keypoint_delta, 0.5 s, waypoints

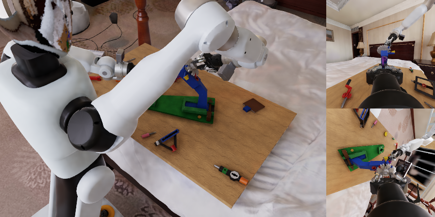R 133 647 927, -52 58 63, -68 -73 11, 30. L 31 724 959, 98 1 -19, -19 0 -98, 8. Camera 1003, 0 70 72, 100 0 0

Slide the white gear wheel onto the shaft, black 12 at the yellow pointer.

R506494499479479504520522497 L500500499502500508499500492
